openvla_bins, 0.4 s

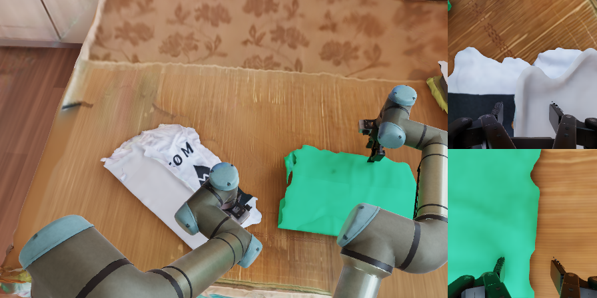R 541 16 1401, -1 57 82, 11 -82 56, 59. L -3 223 1229, -1 50 86, -67 64 -38, 60. Camera 1257, 0 -50 -86

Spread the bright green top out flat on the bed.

127 131 129 127 128 130 0 128 129 130 128 129 129 1
